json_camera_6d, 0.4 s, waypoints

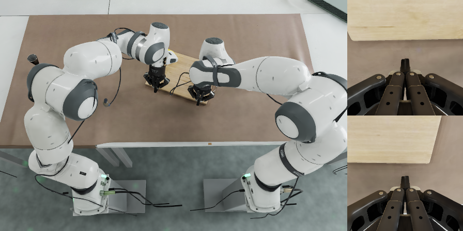R 120 -62 1229, -11 66 74, 95 30 -13, 2. L -88 -127 1253, -11 68 73, 94 31 -16, 1. Camera 1148, 1 -39 -92
{"right": {"position": [0.120, -0.062, 1.229], "rotation": [0.307, -0.690, 0.656, 0.946, 0.298, -0.129], "gripper": 0.002}, "left": {"position": [-0.088, -0.127, 1.253], "rotation": [0.334, -0.665, 0.668, 0.937, 0.314, -0.156], "gripper": 0.001}}

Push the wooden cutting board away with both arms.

{"right": {"position": [0.114, -0.060, 1.231], "rotation": [0.317, -0.684, 0.657, 0.940, 0.317, -0.125], "gripper": 0.001}, "left": {"position": [-0.091, -0.128, 1.259], "rotation": [0.324, -0.682, 0.656, 0.938, 0.320, -0.130], "gripper": 0.001}}
